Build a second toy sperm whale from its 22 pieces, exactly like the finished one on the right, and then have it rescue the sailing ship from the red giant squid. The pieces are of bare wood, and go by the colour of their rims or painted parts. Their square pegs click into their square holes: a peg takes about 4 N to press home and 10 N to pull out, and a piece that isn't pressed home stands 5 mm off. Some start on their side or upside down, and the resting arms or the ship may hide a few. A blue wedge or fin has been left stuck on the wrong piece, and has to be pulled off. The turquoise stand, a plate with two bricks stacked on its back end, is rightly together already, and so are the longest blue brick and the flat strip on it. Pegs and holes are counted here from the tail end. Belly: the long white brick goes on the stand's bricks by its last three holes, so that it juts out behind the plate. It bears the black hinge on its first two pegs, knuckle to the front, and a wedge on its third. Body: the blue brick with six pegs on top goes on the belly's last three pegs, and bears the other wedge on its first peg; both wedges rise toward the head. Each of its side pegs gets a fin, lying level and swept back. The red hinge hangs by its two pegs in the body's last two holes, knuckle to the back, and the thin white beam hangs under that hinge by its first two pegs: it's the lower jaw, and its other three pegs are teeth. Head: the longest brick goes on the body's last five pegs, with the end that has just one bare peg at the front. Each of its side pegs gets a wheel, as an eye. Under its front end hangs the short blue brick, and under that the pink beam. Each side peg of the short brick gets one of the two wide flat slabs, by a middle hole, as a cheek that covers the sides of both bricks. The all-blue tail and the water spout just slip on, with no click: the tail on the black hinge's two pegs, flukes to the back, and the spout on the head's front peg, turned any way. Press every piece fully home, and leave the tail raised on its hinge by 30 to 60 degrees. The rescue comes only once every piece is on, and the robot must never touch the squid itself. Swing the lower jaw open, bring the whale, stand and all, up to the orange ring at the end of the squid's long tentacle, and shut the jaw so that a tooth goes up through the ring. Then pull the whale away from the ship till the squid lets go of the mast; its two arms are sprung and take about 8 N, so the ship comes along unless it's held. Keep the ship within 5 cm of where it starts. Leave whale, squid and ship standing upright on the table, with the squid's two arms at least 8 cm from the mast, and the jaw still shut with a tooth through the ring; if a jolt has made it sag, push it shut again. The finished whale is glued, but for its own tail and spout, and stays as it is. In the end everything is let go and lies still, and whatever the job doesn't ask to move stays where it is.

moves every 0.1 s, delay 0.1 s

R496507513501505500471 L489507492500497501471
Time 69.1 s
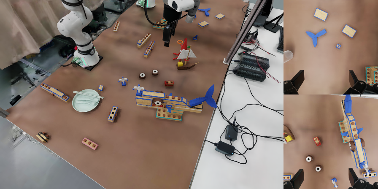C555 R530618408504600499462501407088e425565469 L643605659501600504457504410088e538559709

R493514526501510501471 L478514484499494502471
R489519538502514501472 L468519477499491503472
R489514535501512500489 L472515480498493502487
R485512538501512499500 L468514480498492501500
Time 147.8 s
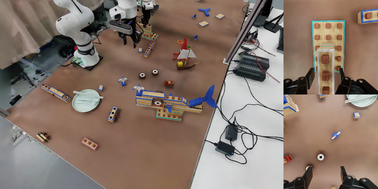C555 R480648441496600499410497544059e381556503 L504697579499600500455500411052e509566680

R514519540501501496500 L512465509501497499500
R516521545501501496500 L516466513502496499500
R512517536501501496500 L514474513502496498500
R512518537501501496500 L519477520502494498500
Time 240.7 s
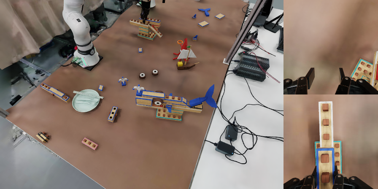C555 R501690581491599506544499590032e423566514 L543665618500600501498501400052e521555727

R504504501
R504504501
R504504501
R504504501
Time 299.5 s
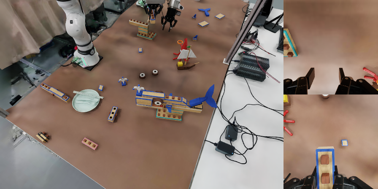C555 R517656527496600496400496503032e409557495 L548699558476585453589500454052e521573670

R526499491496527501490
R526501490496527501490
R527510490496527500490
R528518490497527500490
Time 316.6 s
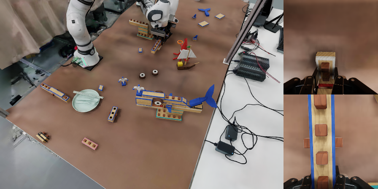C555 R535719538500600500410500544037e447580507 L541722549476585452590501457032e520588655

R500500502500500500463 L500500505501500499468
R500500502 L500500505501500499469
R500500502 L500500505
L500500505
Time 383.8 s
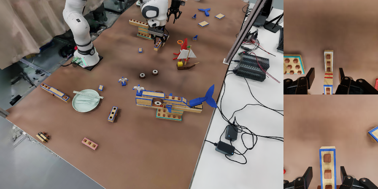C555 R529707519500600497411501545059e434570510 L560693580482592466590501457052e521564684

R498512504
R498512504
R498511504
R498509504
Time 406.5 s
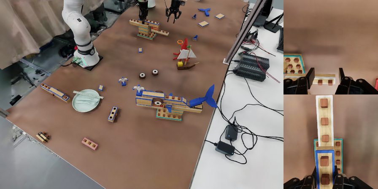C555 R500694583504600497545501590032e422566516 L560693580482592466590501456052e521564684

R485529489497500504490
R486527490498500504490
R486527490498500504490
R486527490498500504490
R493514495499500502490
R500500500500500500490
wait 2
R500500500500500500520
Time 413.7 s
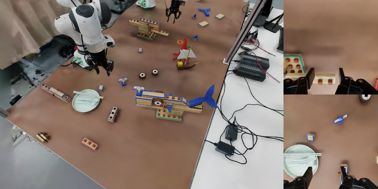C555 R439665399499600500597501476059e384555497 L560693580482592466590501456052e521564684

R495498500
R500498501
R500498501
R500498501
R500498501
R500498501
hold
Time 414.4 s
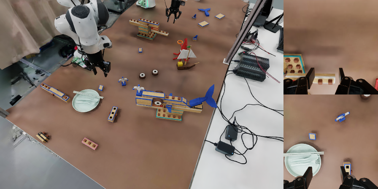C555 R438664399500600500597500474059e384555498 L560693580482592466590501456052e521564684

hold
hold
R503503497e502499494
R509510486e510498480
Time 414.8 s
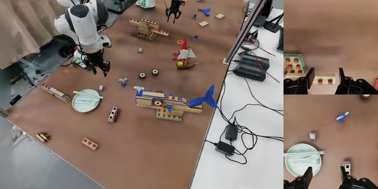C555 R438664399500600500597500474059e384555497 L560693580482592466590501456052e521564684

R518523471e523497460
R526541454e537499435
R533560440e552503411
R537577430504500502500e562512393
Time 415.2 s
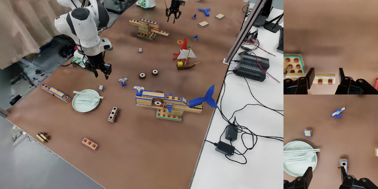C555 R443671390502600496596497474059e390556486 L560693580482592466590501456052e521564684

R537588428504500502500e566523386
R534592433504500503500e563532391
R527585444504499503500e554536407
R521565459503499502500e540532431
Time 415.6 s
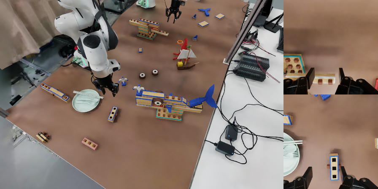C555 R450692376501600498596498473059e402559467 L560693580482592466590501456052e521564684

R515540473503499502500e525523457
R510520484
R507508490
R505504494
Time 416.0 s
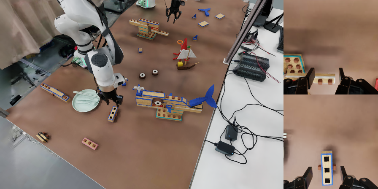C555 R453700370500600499596499474059e408564456 L560693580482592466590501456052e521564684

R504506496
R503507498
R503507498
R503508498
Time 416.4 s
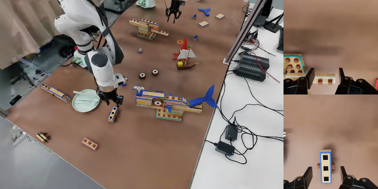C555 R453700369500600499597500474059e409564455 L560693580482592466590501456052e521564684

R503507498
R503505499
R502502500
hold
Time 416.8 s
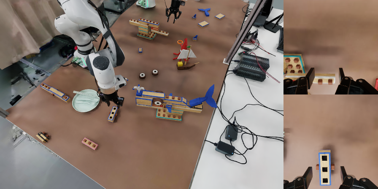C555 R454702369499600501597501474059e410565454 L560693580482592466590501456052e521564684

R500498501
R499497501
R499498501
R499498501
R499498501
R499498501
R499498501
R499498501
R499498501
R499498501
R499498501
R499498501
R499498501
R498499502
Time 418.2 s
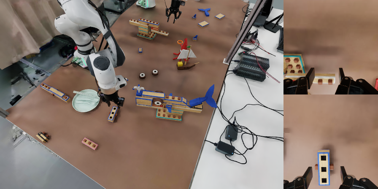C555 R454702369500600500597501474059e410565454 L560693580482592466590501456052e521564684

R498500502
R498500502
R498501502
R498501502
R499501501
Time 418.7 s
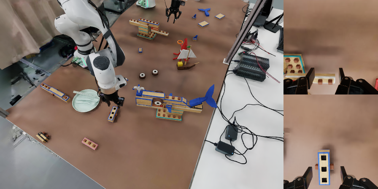C555 R454702369499600501597501474059e410565454 L560693580482592466590501456052e521564684

hold
hold
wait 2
R498513505
R496524509
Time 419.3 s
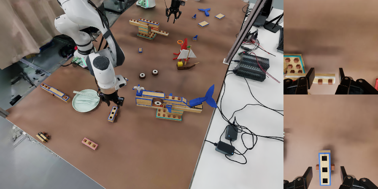C555 R453703370499600501597501474059e410565454 L560693580482592466590501456052e521564684

R495530510
R497533506
R500533501
R503528496
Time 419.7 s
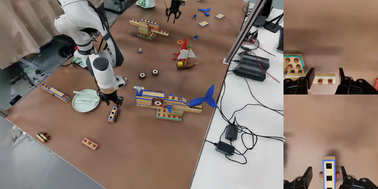C555 R451708373499600501597501474059e410566453 L560693580482592466590501456052e521564684

R504527493
R505524493
R505522492
R505520492
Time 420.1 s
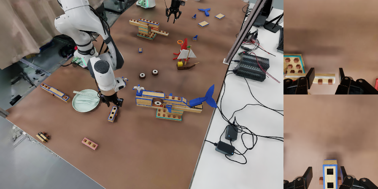C555 R451713374499600501597501474059e412567451 L560693580482592466590501456052e521564684

R505520492
R505520492
R505518492
R506517492
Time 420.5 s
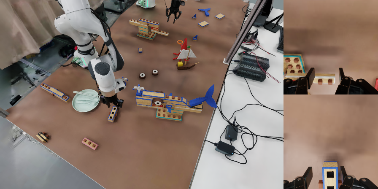C555 R451716374499600501597501474059e412568449 L560693580482592466590501456052e521564684

R506515492
R506513492
R506512491
R505511491
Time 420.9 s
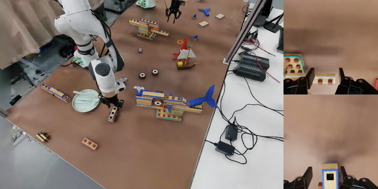C555 R451717374499600501597501474059e413569448 L560693580482592466590501456052e521564684

R505511491
R505510492
R504508493
R503505495
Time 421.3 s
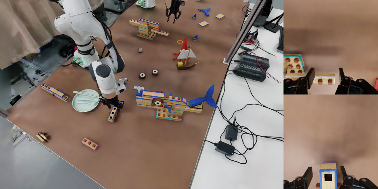C555 R452719372499600500596501474059e414571447 L560693580482592466590501456052e521564684

R501501497
hold
R499497501
R499497502
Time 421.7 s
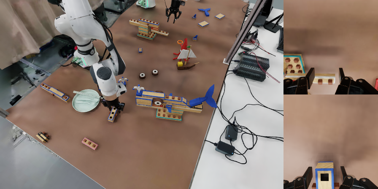C555 R453720371499600500597501474059e415572446 L560693580482592466590501456052e521564684

R499497503
R499497503
R499497503
R499497503
R499497503
R499497503
R499497503
R499497503
R499498503
R498498503
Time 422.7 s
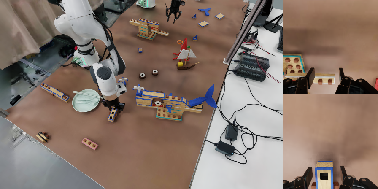C555 R453720371500600500597500474059e414571446 L560693580482592466590501456052e521564684

R498499503
R499500502
hold
hold
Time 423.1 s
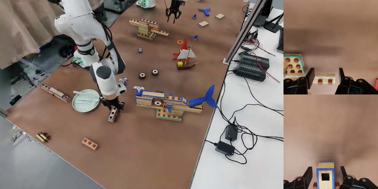C555 R452719372500600500597500474059e414571446 L560693580482592466590501456052e521564684

hold
hold
R500500499500501500460 L501491498496497506534
R500500499500501500460 L502483496493495513534
R500500499500501500460 L503475494489493519533
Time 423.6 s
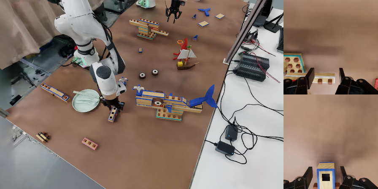C555 R452719372500600501597500474042e414571446 L560693580481591464591503459065e522564684

R500500499500500500460 L504468494487493522521
R500485499500500500468 L504467494487494521509
R500470499499500500468 L502469493488495519500
R500456499499500500468 L499471493489495518500
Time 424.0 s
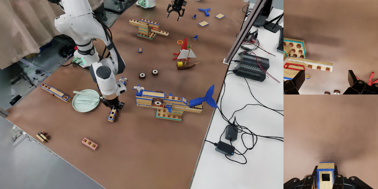C555 R453716372500600501597500474032e413569449 L562685578466580451592518465085e525563686

R500460499 L497478493491497513500
R499457500 L497479493491497513500
R498457501 L498478493491496513500
R497455501 L499476493490495515500
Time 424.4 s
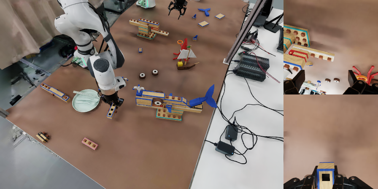C555 R453703372501600501597500474032e409565455 L562681577459572444591526468085e527563688

R497465500 L501479495492496512500
R497462499 L502478495491497512500
R497460498 L502476494491496513500
R497456498 L501474493489496515500
